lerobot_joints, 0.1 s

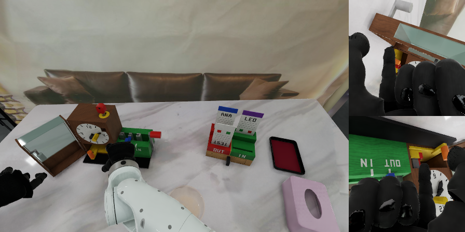R joints -63 -100 27 -57 -51 36 -9, 479 214 93, 7 74 -67, -99 10 0, 32, tips -8 -137 186, 1 -176 180, -8 -135 90, 7 -131 85, 13 -128 73. L joints 81 -14 -31 -74 81 24 50, 416 456 84, 49 21 -85, 75 -59 29, 30, tips -27 139 182, -24 175 174, -19 137 89, -7 134 77, 6 123 69. Camera 169 -13 617, 71 0 -70, -1 -100 -1
{"right_j1.pos": -62.8, "right_j2.pos": -100.0, "right_j3.pos": 27.2, "right_j4.pos": -57.2, "right_j5.pos": -50.5, "right_j6.pos": 35.7, "right_j7.pos": -9.5, "right_grip.pos": 34, "right_thumb_x.pos": -8.1, "right_thumb_y.pos": -136.9, "right_thumb_z.pos": 185.7, "right_index_x.pos": 1.3, "right_index_y.pos": -176.4, "right_index_z.pos": 180.5, "right_middle_x.pos": -8.1, "right_middle_y.pos": -135.2, "right_middle_z.pos": 90.2, "right_ring_x.pos": 6.6, "right_ring_y.pos": -131.4, "right_ring_z.pos": 85.2, "right_little_x.pos": 13.2, "right_little_y.pos": -127.8, "right_little_z.pos": 73.2, "left_j1.pos": 80.8, "left_j2.pos": -14.3, "left_j3.pos": -31.4, "left_j4.pos": -73.7, "left_j5.pos": 81.0, "left_j6.pos": 24.4, "left_j7.pos": 50.2, "left_grip.pos": 31, "left_thumb_x.pos": -27.1, "left_thumb_y.pos": 138.7, "left_thumb_z.pos": 181.7, "left_index_x.pos": -23.6, "left_index_y.pos": 174.7, "left_index_z.pos": 173.5, "left_middle_x.pos": -18.6, "left_middle_y.pos": 137.1, "left_middle_z.pos": 88.7, "left_ring_x.pos": -7.3, "left_ring_y.pos": 133.6, "left_ring_z.pos": 77.5, "left_little_x.pos": 6.2, "left_little_y.pos": 123.3, "left_little_z.pos": 68.9}

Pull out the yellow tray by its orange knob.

{"right_j1.pos": -62.6, "right_j2.pos": -100.0, "right_j3.pos": 27.3, "right_j4.pos": -57.0, "right_j5.pos": -50.5, "right_j6.pos": 35.6, "right_j7.pos": -9.5, "right_grip.pos": 37, "right_thumb_x.pos": -7.6, "right_thumb_y.pos": -137.1, "right_thumb_z.pos": 185.5, "right_index_x.pos": 1.5, "right_index_y.pos": -175.9, "right_index_z.pos": 180.2, "right_middle_x.pos": -8.1, "right_middle_y.pos": -135.2, "right_middle_z.pos": 90.2, "right_ring_x.pos": 6.6, "right_ring_y.pos": -131.4, "right_ring_z.pos": 85.2, "right_little_x.pos": 13.2, "right_little_y.pos": -127.8, "right_little_z.pos": 73.2, "left_j1.pos": 74.0, "left_j2.pos": -23.9, "left_j3.pos": -29.7, "left_j4.pos": -71.4, "left_j5.pos": 99.8, "left_j6.pos": 28.7, "left_j7.pos": 44.2, "left_grip.pos": 35, "left_thumb_x.pos": -26.5, "left_thumb_y.pos": 139.2, "left_thumb_z.pos": 181.5, "left_index_x.pos": -23.2, "left_index_y.pos": 174.0, "left_index_z.pos": 173.2, "left_middle_x.pos": -18.6, "left_middle_y.pos": 137.1, "left_middle_z.pos": 88.7, "left_ring_x.pos": -7.3, "left_ring_y.pos": 133.6, "left_ring_z.pos": 77.4, "left_little_x.pos": 6.2, "left_little_y.pos": 123.3, "left_little_z.pos": 68.9}
